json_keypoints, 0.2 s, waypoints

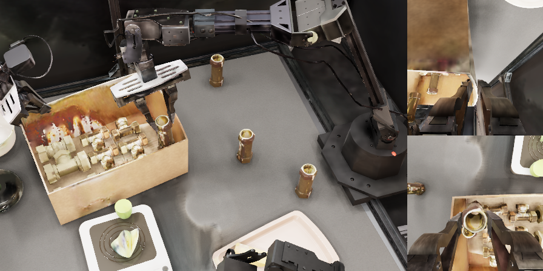R 115 -30 169, -24 -12 -96, -16 98 -8, 29. L 271 194 122, 14 -67 -73, 98 19 0, 6. Camera -609 108 1022, 61 -19 -77, -29 -96 0
{"right": {"points": [143.5, -15.6, 284.2, 118.5, -53.7, 170.6, 110.7, -5.5, 166.7]}, "left": {"points": [254.2, 274.7, 209.7, 283.1, 196.6, 122.3, 258.0, 191.7, 122.2]}}

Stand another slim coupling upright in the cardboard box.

{"right": {"points": [146.5, -17.8, 222.2, 118.6, -45.1, 108.3, 115.1, -25.1, 106.1]}, "left": {"points": [254.4, 276.3, 205.4, 279.3, 199.3, 116.3, 259.6, 195.7, 116.2]}}
